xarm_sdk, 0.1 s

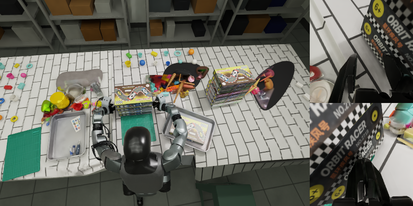R 434 -51 38, 51 75 -43, 64 -66 -39, 0. L 420 208 37, 65 -45 -60, -45 -88 17, 39. Camera -146 -48 1065, 49 -2 -87, -3 -100 1
right.set_servo_cartesian([433.7, -51.3, 37.6, -138.0, -54.7, 7.8])
right.set_gripper_position(0)
left.set_servo_cartesian([420.5, 208.4, 36.7, 164.0, -51.0, -14.5])
left.set_gripper_position(408)

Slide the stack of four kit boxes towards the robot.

right.set_servo_cartesian([425.6, -22.9, 59.8, -129.9, -56.3, 5.4])
left.set_servo_cartesian([422.9, 178.5, 58.2, 157.2, -54.7, -14.0])
left.set_gripper_position(422)
